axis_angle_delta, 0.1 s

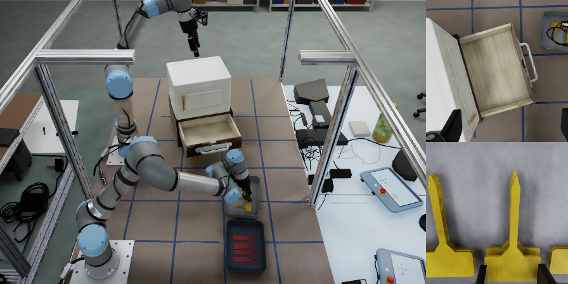R 691 6 26, 31 -3 -95, 11 99 0, 47. L 426 336 692, 26 0 -97, -1 -100 0, 87. Camera 496 -1158 1490, 0 74 -68, 100 0 0

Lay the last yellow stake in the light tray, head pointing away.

right position: 0.0 0.0 -0.4; gripper: 0.6
left position: 0.0 0.0 0.0; gripper: 8.8
